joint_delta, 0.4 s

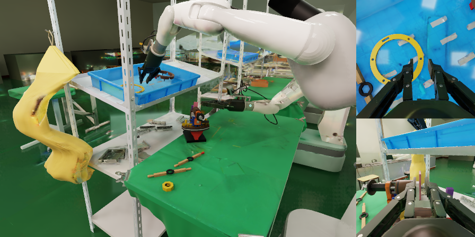R joints 31 -54 -45 68 18 -52 -77, 455 -67 209, 77 63 11, 64 -77 0, 17. L joints -138 71 105 -41 70 51 -78, 730 105 336, 64 -31 -70, -50 -87 -6, 30. Camera 2 988 551, 47 -81 -35, -86 -51 0

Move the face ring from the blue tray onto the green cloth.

R500500500500500500500501 L533535487569490494541498
